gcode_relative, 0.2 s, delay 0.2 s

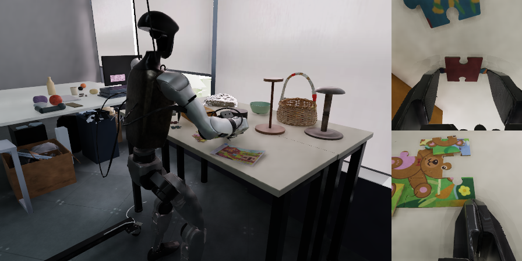R 306 -52 11, 19 82 -54, 98 -20 4, 0. L 226 268 23, 15 19 -97, -84 54 -2, 54. Camera -397 -835 400, 54 77 -33, 82 -58 0

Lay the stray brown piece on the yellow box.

T2 G91 G1 X-0.1 Y-0.2 Z-0.2 A0.0 B0.0 C0.0 S53.1
